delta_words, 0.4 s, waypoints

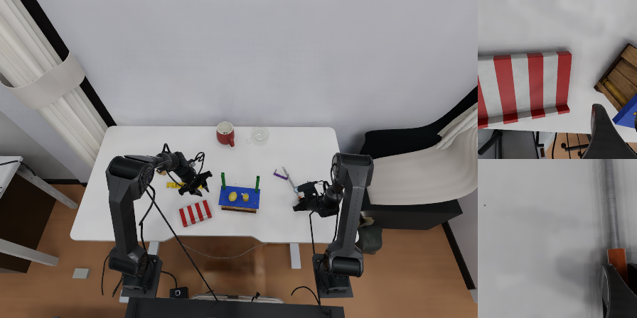R 272 1076 443, -19 86 47, 93 0 37, 11. L -151 978 446, 37 93 -7, 84 -30 44, 25. Camera 1090, -1 85 52, 100 1 0

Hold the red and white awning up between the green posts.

R right 0 close 11 L left 9 down 5 near 18 tipaway 14 cw 23 tipleft 10 close 1
